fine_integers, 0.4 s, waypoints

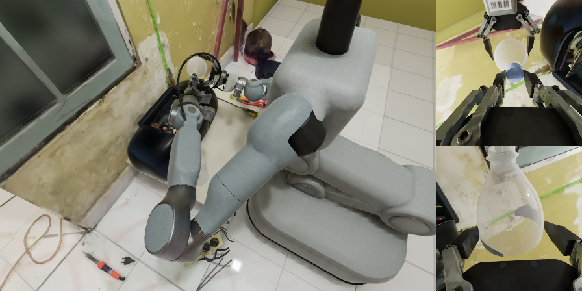R 499 -139 319, 94 21 27, -18 -37 91, 101. L 450 -50 334, 49 -84 -22, 23 38 -90, 31. Camera 7 528 921, 26 -47 -84, -87 -48 0
49942,-13853,31871,11381,10319,17640,10108,45045,-4956,33365,-1350,20906,-14917,3077

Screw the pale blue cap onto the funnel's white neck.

49822,-13721,31743,7579,12902,20534,10135,45045,-4956,33365,-1350,20906,-14917,1556
